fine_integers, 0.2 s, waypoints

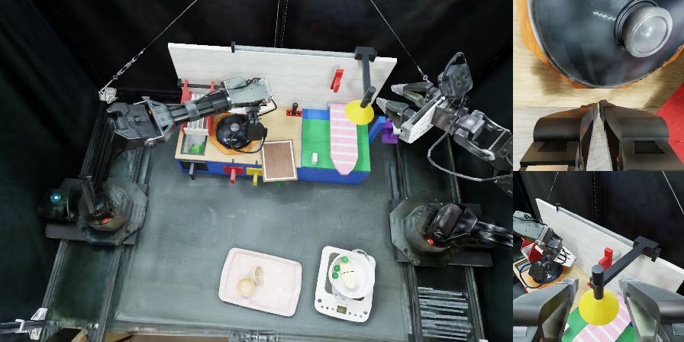R 197 -236 416, 68 67 -31, 70 -72 -2, 40. L 327 112 138, 30 36 -88, -32 91 27, 0. Camera -230 26 990, 38 1 -93, 6 -100 1
19735,-23555,41573,-20699,-8291,-14906,4008,32725,11188,13833,-3863,27133,4630,0

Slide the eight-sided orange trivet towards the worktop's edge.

20075,-23324,40405,-20927,-8444,-14834,3976,33295,11482,14124,-3855,27105,4547,37
